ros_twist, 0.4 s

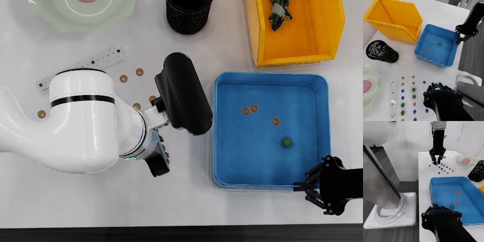R 218 -216 51, 2 67 -74, 100 -3 1, 3. L 274 11 98, 7 -19 -98, -94 -34 0, 15. Camera 149 2 850, 22 -3 -98, -1 -100 3

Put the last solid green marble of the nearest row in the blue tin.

right_twist: {linear: {x: 0.000, y: 0.000, z: 0.000}, angular: {x: 0.00, y: 0.00, z: 0.00}}
right_gripper: {position: 0.000}
left_twist: {linear: {x: 0.033, y: -0.252, z: -0.054}, angular: {x: -0.16, y: -0.05, z: -0.14}}
left_gripper: {position: 0.000}
